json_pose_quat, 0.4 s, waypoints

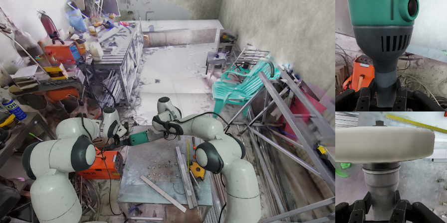R 664 8 111, -1 0 -100, -97 -22 1, 44. L 595 350 93, -1 8 -100, -97 -23 -1, 39. Camera -75 -44 1107, 70 3 -71, 2 -100 -2
{"right": {"position": [0.664, 0.008, 0.111], "rotation": [0.004, 0.782, -0.623, -0.003], "gripper": 0.044}, "left": {"position": [0.595, 0.350, 0.093], "rotation": [0.028, -0.783, 0.621, 0.027], "gripper": 0.039}}

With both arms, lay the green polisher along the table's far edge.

{"right": {"position": [0.696, 0.002, 0.103], "rotation": [0.004, 0.735, -0.678, 0.001], "gripper": 0.003}, "left": {"position": [0.680, 0.351, 0.078], "rotation": [0.035, -0.737, 0.674, 0.040], "gripper": 0.000}}
